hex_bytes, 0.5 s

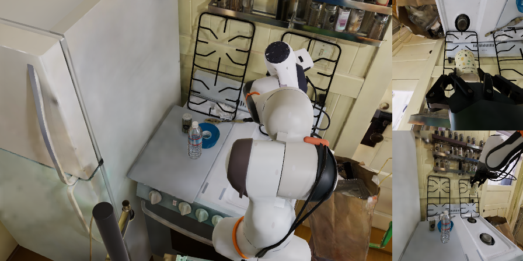R 335 920 1027, 32 81 50, -87 4 49, 65. Camera 1262, 0 75 66, 100 0 0

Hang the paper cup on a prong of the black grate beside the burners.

73E7CB8AC81B7EA80D414
